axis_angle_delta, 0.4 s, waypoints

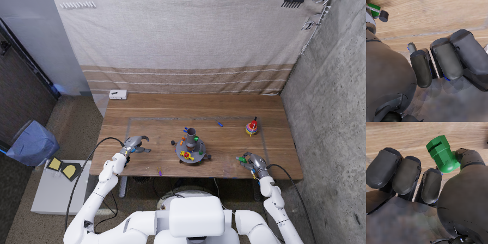R 404 -326 134, 32 50 -80, -82 57 2, 25, tips -48 -148 230, -47 -180 231, -22 -142 136, 2 -144 130, 17 -149 127. L 478 274 209, 8 -45 -89, 96 27 -5, 58, tips -79 136 216, -78 204 217, -40 150 120, -16 154 117, 1 158 112. Camera -108 40 1402, 54 1 -84, -1 -100 -2

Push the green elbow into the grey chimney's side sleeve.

right position: 3.9 13.6 7.4; rotation: 0.79 -0.47 0.40 14.5; gripper: 0.0; index: 0.0 0.0 0.0; ring: 0.0 0.0 0.0
left position: 0.0 0.0 0.0; gripper: 6.0; thumb: 0.0 0.0 0.0; index: 0.0 -0.1 0.0; little: 0.0 0.0 0.0
